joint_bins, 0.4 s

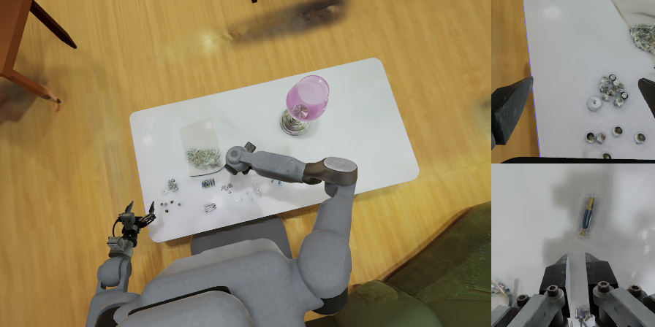R joints -22 56 -50 89 143 18 69, 353 -106 48, 1 0 -100, -76 -66 0, 16. L joints 117 -54 -44 -114 -29 4 10, 294 335 183, 78 -20 -59, -24 -97 2, 88. Camera 193 -97 1232, 15 -3 -99, -23 -97 0

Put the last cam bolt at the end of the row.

124 123 136 128 134 143 127 51 128 128 128 128 128 128 128 255
